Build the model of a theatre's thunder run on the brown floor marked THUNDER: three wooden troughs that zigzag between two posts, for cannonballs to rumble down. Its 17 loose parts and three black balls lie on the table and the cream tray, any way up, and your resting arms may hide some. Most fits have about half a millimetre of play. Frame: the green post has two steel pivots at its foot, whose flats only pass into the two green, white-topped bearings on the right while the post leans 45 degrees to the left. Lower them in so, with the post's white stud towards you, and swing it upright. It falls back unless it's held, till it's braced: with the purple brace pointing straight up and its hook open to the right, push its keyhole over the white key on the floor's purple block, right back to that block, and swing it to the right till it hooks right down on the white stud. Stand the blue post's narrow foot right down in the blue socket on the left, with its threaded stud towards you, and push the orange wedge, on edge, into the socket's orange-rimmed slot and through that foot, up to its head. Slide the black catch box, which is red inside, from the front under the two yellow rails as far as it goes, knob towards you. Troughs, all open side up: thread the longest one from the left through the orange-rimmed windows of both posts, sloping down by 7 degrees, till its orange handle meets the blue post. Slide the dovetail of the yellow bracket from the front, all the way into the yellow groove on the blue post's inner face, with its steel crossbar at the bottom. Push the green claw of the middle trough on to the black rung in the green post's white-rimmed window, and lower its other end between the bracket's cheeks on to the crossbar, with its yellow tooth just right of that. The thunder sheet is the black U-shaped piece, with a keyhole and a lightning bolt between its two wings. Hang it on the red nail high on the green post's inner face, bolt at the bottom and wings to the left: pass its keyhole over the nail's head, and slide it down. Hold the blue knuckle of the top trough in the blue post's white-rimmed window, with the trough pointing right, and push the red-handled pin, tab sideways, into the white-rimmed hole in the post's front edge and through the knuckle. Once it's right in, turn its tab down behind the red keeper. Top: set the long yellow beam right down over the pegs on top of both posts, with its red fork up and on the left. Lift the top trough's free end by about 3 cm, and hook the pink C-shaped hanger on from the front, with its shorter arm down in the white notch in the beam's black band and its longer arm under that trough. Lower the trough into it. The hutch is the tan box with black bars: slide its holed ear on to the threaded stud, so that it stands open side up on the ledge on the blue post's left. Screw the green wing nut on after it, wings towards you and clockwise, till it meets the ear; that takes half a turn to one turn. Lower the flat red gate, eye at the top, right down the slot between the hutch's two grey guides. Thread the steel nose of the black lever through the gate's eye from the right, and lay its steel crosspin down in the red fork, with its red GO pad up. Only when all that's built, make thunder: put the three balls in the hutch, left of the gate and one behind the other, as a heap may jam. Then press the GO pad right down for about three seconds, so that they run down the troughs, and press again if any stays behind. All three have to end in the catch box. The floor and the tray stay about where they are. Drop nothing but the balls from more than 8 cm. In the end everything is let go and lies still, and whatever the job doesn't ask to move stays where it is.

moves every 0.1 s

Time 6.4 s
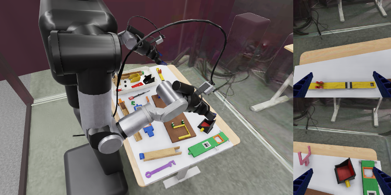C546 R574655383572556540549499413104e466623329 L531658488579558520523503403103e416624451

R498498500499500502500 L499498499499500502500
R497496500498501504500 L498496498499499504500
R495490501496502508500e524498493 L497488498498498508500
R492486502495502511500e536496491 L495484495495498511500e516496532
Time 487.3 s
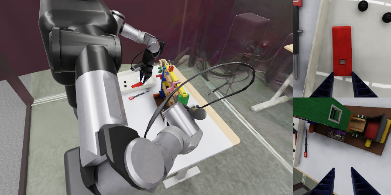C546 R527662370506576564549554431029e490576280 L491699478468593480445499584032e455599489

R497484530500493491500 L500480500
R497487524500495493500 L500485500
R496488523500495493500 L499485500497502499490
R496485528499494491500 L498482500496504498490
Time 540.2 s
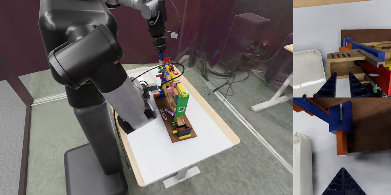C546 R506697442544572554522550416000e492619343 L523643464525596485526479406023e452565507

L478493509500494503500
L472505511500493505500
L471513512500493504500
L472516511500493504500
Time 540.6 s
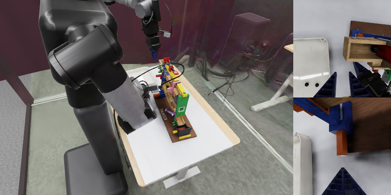C546 R506697442544572554522550416000e492619343 L512646469520597488537481409023e445563510

L472518510500493504500
L473519510500493504500
L472521511500493504500
L474522510500493504500
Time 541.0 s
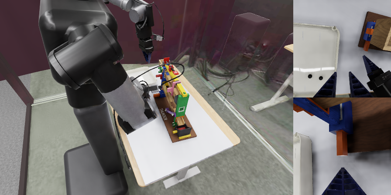C546 R506697442544572554522550416000e492619343 L502654474516598490547484413023e439563511

L473523509500493504500
L474522509501493504500
L473523509501493504500
L474524507500493503500
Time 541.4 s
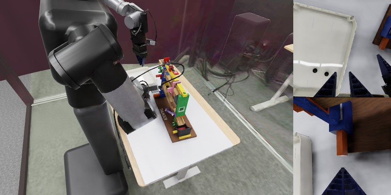C546 R506697442544572554522550416000e492619343 L491663478512599493557487419023e434565512

L473524508500493503500
L473524507501493503500
L473524506501493504500
L473524504501494504500
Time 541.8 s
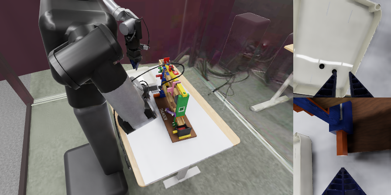C546 R506697442544572554522550416000e492619343 L481673481508600496565492425023e429567512

L475524505501493503500
L473525502501493503500
L474524502501493503500
L484514499500496502500
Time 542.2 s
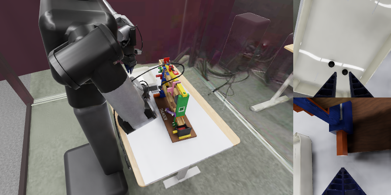C546 R506697442544572554522550416000e492619343 L471682483504600498572496431023e426570511

L488511499500497502500
L489512499500496502500
L486513499500496502500
L490510500501497501500
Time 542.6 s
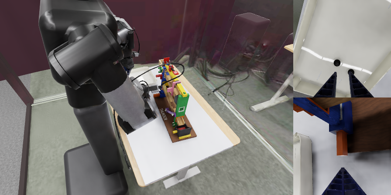C546 R506697442544572554522550416000e492619343 L466687483502600499576498435023e425572511

L491508499500497501500
L493506498
L496504499
L497503499500499500500
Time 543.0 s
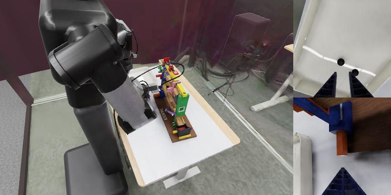C546 R506697442544572554522550416000e492619343 L463689483501600499577499436023e424573511

L497504499
L495505498500498501500
L495505498
L496504499
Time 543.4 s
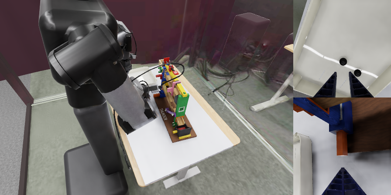C546 R506697442544572554522550416000e492619343 L461690483500600500578500438023e423574510

L498502499
hold
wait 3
L501508498500499500509
L501514497500499500509
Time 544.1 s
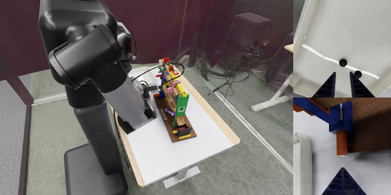C546 R506697442544572554522550416000e492619343 L461692483500600500579500438028e424576510

L500515498500500500506
L499512500
L499510501
L500508501
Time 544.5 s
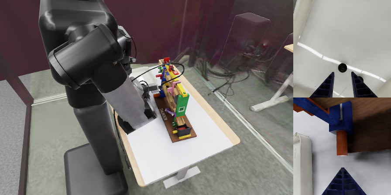C546 R506697442544572554522550416000e492619343 L461697482500600500579500438031e424579509

L500508501
L500507501
L499507501
L500506500
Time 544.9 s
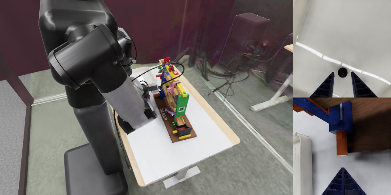C546 R506697442544572554522550416000e492619343 L461700482500600500579500438031e425581508

L500504500
hold
hold
hold
hold
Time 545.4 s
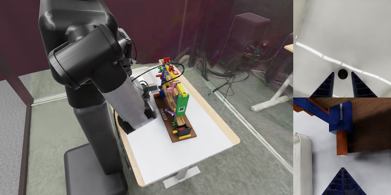C546 R506697442544572554522550416000e492619343 L461701482500600500579500438031e425582508

L500500500500500500468
L500500500500500500468
L500500500500500500481
L500500500500500500484
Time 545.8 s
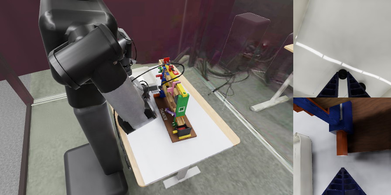C546 R506697442544572554522550416000e492619343 L461701482500600500579500438016e425582508

L500500500500500500484
L500500500500500500484
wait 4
L500496500
L500493500
L501484501
L503477501
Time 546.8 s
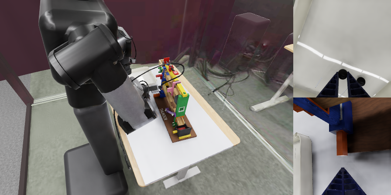C546 R506697442544572554522550416000e492619343 L461697482499600500579500438016e425579509

L509469499500502499490
L514464497499503498490
L524459495499506496490
L529456494499508496490
